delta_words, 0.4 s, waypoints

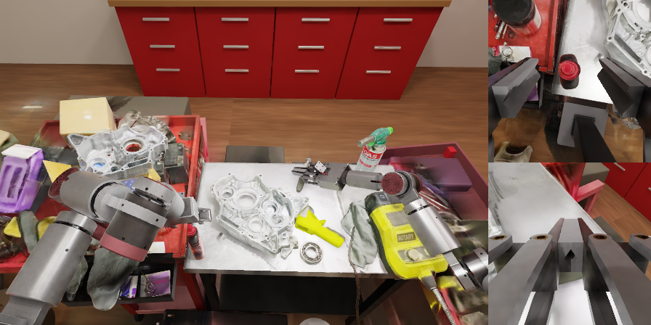R 182 805 664, -60 55 58, 59 -20 79, 0. L -158 673 382, -5 93 37, 99 -1 15, 58. Camera 857, -1 75 66, 100 1 0

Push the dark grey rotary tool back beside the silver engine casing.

R down 6 near 1 tipaway 0 L open 2
